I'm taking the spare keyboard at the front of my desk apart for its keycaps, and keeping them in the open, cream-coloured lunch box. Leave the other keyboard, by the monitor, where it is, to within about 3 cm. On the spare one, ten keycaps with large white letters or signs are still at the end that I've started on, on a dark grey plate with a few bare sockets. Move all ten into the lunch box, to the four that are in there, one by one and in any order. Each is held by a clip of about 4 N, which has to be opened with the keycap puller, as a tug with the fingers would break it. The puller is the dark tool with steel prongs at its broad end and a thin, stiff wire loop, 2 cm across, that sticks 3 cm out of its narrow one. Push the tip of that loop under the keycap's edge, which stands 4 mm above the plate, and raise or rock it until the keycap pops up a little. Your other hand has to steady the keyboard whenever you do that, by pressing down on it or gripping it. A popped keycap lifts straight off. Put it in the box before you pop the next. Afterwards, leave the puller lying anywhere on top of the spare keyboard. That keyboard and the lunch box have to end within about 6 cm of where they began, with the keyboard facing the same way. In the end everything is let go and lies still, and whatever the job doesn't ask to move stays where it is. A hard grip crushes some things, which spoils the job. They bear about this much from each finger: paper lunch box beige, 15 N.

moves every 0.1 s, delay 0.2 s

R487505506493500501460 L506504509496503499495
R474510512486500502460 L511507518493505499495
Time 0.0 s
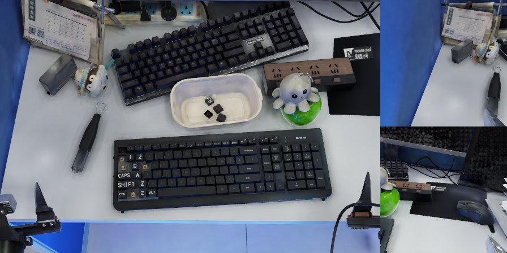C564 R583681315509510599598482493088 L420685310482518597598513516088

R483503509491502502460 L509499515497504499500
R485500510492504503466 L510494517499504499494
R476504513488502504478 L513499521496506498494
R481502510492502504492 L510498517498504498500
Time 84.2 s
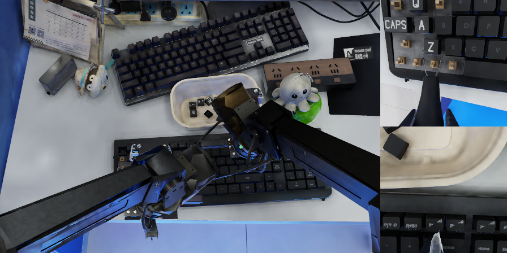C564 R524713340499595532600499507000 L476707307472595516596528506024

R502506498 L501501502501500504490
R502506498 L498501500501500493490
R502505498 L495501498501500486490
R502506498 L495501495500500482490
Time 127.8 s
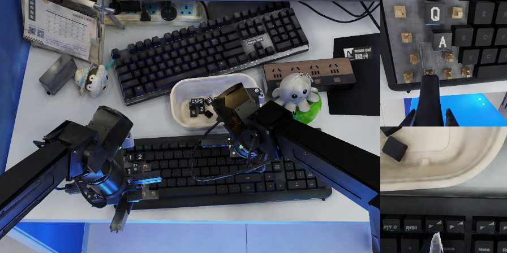C564 R524713341499595532600499506000 L469707311519598496598481506024

R501506497 L500499491498498511490
R502506497 L500497492498498510490
R502500497 L500493494498498508490
R501494497 L499491495498499506490
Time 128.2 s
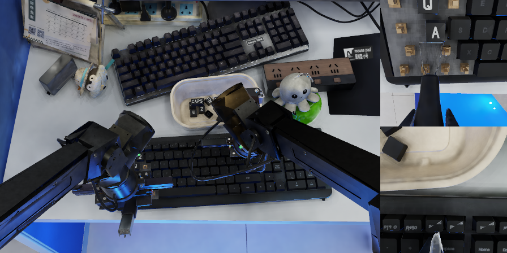C564 R524713341499595532600499506000 L470707309507600496600493506024

R490487493498500499521 L499488496499499504490
R477480491500500499521 L499487495499499503490
R474480490501500499515 L499487495
R475490490 L484491491
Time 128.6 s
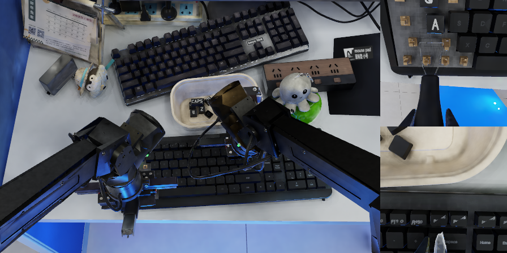C564 R521710340499595531600499507013 L471704308501600495600499506024

R473497492502502498500 L470495488
R469500491503502499500 L462498485
R477499493503502499500 L472499488
R477498495503502499500 L473499489
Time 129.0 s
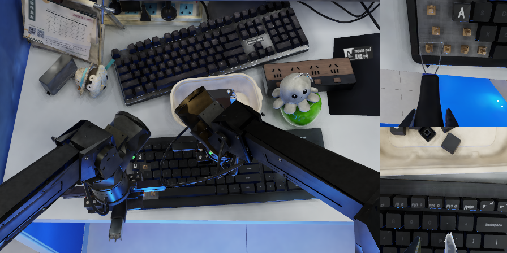C564 R509707336499594533600499508021 L464702305501600496600499508024

R473499495503502499500 L468499487
R468499492503502499500 L463499486
R477499493502502499500 L473499488
R478499494503502499500 L473499488
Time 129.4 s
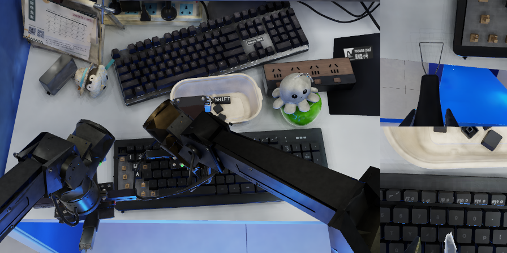C564 R498707334499593536600498508021 L452701301501600496600499509024

R474498495503502499500 L468499486
R468498492504501499500 L463499484
R478499493503502499500 L473499487
R481499495503502498500 L488499493
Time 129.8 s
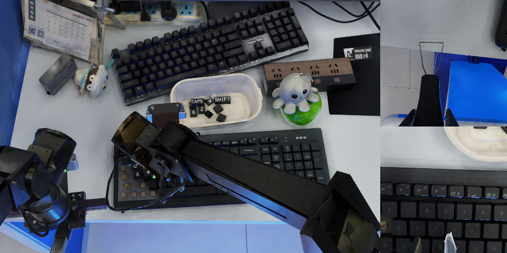C564 R486708331498592539600499507021 L441701297501600496600499509024

R482498497503502498500 L497500496
R482498495503501499500 L499500497
R486498494 L499500497
R489497497 L499499497
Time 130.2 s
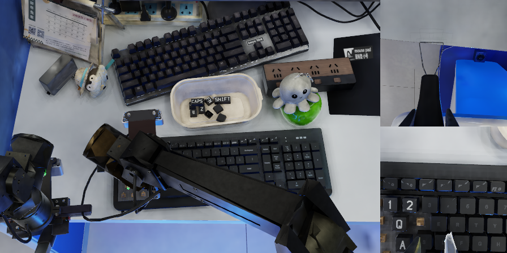C564 R477709329499591541600498507021 L436701295501600496600499507024

R492497498502502499500 L499499497
R494498498502502498500 L499499497
R496498499 L500500499
R499500499
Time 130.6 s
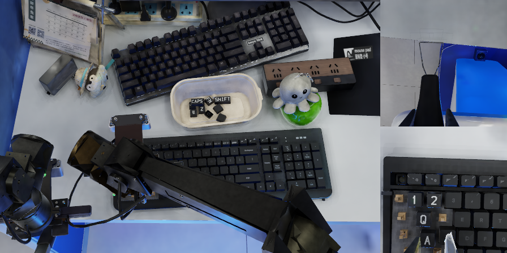C564 R472709328499591542600498507021 L436701295501600495600500507024

R501503500
R501504500
R501504500
hold
